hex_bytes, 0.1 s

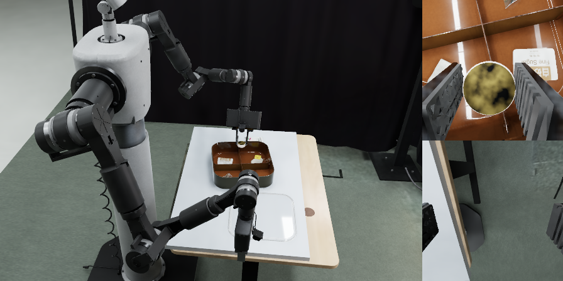R 101 1021 902, -1 100 3, -20 3 -98, 80. L 134 1055 1529, -8 89 -46, -98 1 19, 35. Camera 1159, 0 56 83, 100 0 0

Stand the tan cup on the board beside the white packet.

79E7157FC8507E28DB0006E388876F7CC807867B5B
